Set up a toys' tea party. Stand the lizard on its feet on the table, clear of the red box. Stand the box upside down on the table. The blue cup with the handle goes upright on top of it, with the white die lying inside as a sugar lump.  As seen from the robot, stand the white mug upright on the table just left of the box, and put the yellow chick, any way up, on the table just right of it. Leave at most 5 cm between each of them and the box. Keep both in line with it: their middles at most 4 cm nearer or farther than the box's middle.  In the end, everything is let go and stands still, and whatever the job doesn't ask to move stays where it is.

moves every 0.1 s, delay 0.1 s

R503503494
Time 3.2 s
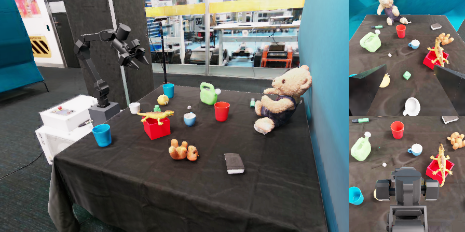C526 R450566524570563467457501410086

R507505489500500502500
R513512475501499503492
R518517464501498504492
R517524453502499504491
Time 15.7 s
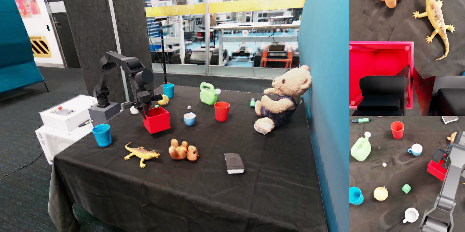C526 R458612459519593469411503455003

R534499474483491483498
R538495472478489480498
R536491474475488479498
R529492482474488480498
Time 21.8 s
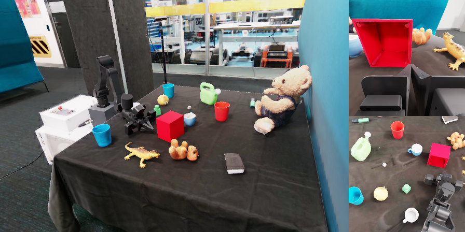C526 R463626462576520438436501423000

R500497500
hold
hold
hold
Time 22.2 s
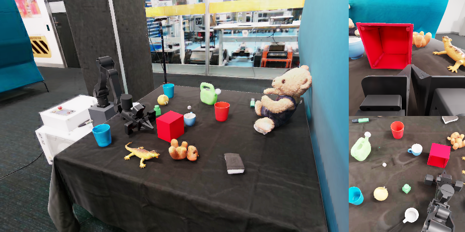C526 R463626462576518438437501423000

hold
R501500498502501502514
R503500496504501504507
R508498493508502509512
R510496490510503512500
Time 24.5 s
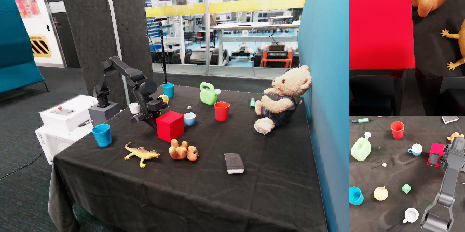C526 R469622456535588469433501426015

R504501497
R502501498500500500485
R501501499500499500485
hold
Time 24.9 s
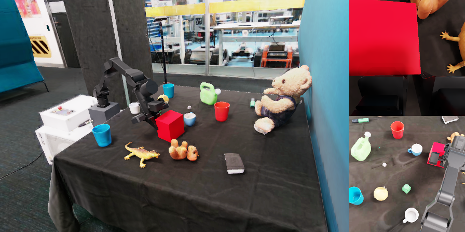C526 R470622455535588469433501426003

hold
hold
hold
R501500500498500498498
R501500499496500496498
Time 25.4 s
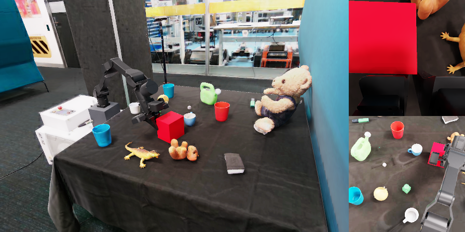C526 R470622455536588469433501426003

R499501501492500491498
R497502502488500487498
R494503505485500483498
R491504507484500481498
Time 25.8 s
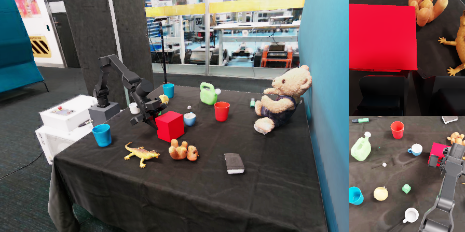C526 R469622455548577458434500425003

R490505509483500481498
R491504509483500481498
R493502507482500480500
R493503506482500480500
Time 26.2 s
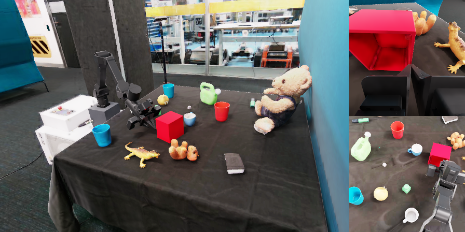C526 R466624458565550443434500425000

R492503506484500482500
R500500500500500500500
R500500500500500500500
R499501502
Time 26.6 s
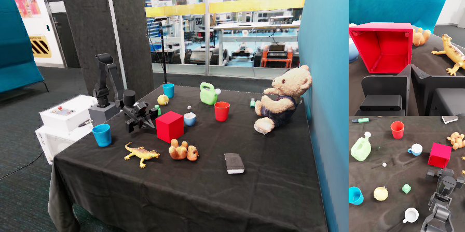C526 R464626460571534438434501425000

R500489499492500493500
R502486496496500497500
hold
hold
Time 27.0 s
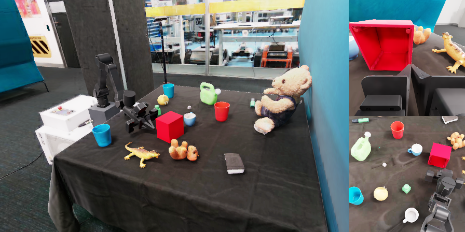C526 R464625460572530437434500425000

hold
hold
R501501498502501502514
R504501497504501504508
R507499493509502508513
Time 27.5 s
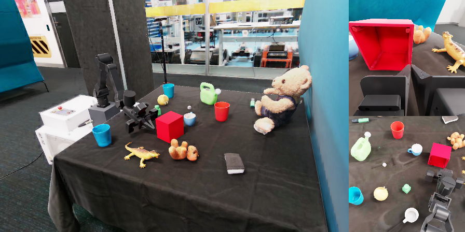C526 R464625460571532437434501425007

R508499490513502513500
R509496490516502517509
R508498492518501519500
R506497494517501519500
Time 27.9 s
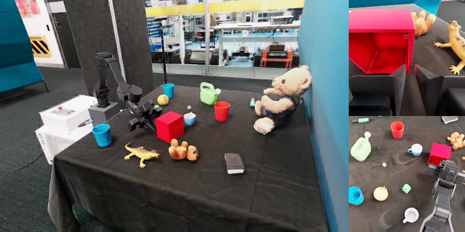C526 R468625456561556444431502427016

R505497495516500517500
R503499498512499512500
R501498499507500508500
R500500499503500504500
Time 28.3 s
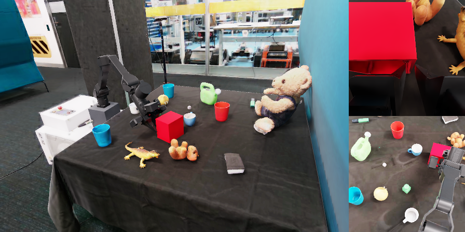C526 R469625455547577457431502428016

hold
hold
hold
hold
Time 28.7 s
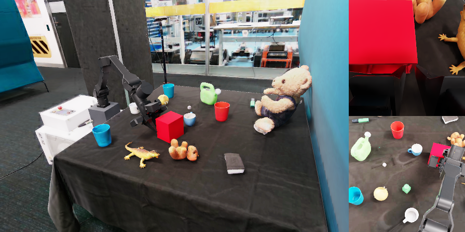C526 R469625455545579458431501428016

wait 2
R501500499
R502500499
R502500499
R501500498
R501500498500499500484
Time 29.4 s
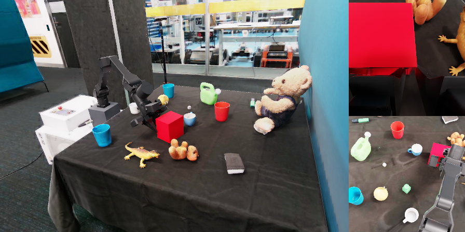C526 R470625454545579458431501428016

R501500499500499500484
hold
hold
hold
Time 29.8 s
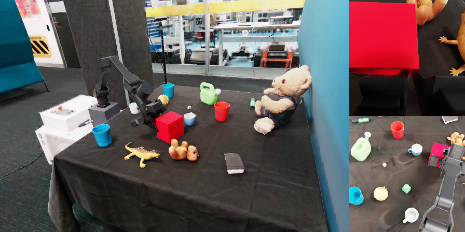C526 R470625454545579459432501427003

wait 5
R500500500499500498498
R499500500498501497498
R498501502495500494498
R497500502492500492498
R497500503493500493498
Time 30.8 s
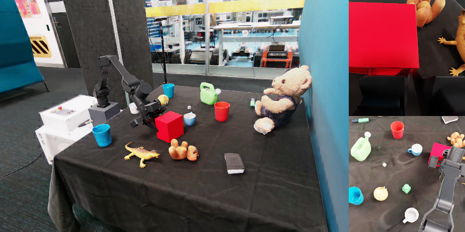C526 R470624454550574455432501427003

R497499502495500495498
R498500502
hold
hold
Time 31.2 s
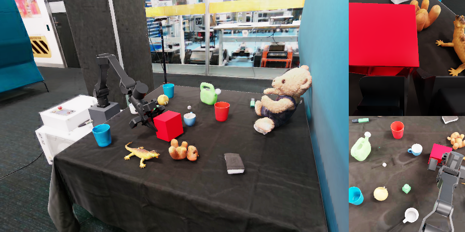C526 R469624455554568450432501427003

hold
R499500500499500498498
R499500500497500497498
R498501501494500494498
R498500503492500491498
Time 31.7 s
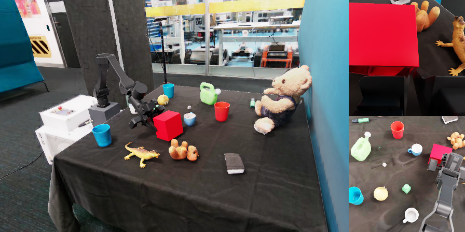C526 R469624455556565449432501427003

R496502503491500490498
R496501504490500489498
R496501504490500489498
R496501505490500490498
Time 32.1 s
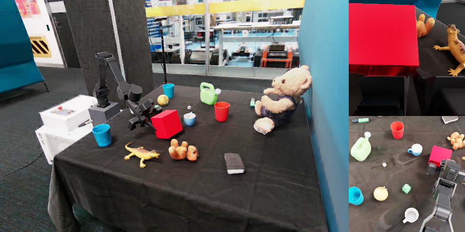C526 R468624456564549441432501427003

R497500504493500493498
R497499503496500495498
R498500502498500498498
hold
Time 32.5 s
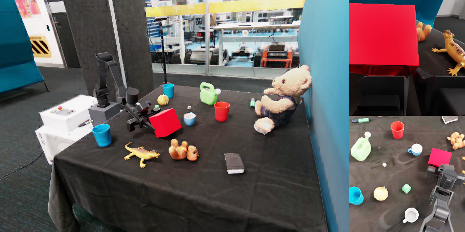C526 R466624457568538437432501427003

hold
hold
R500500500499500498498
R499501499497500497498
R498502501494500494498
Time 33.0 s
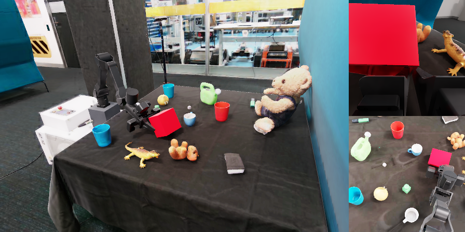C526 R466624457568536437432501427003

R498501502492500491498
R497502504492500491498
R496500504491500490498
R496499504491500490498
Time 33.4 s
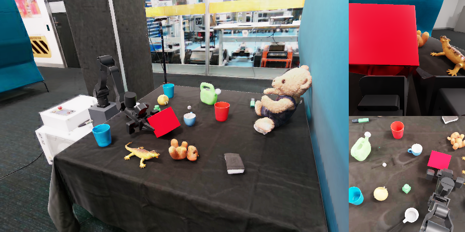C526 R465624458572521434432501427003

R496499504492500491498
R497498503493500492498
R498497503493500492498
R499498503495499495498
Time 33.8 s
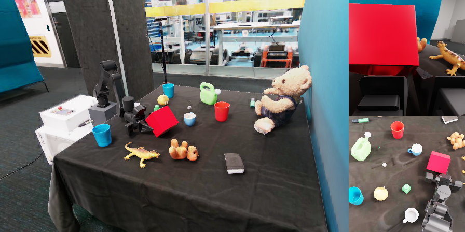C526 R464625460573506432432501427003

R498498502497500496498
R499498501
hold
R501498500
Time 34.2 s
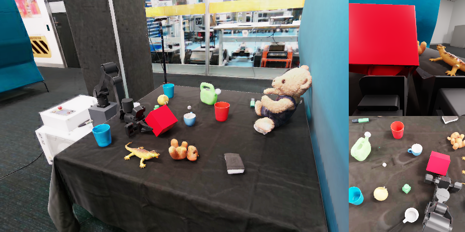C526 R463624460573501432432501427003

R501498500
R501498500
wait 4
R499501501
R499501501500500501498
R498502502501500502498
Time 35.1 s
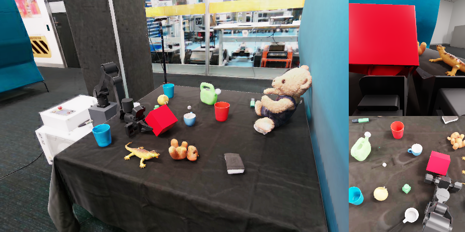C526 R463624460573500432432501427003

R497502503
R496503504502500502514
R495503505502499503511
R492503507503500504509
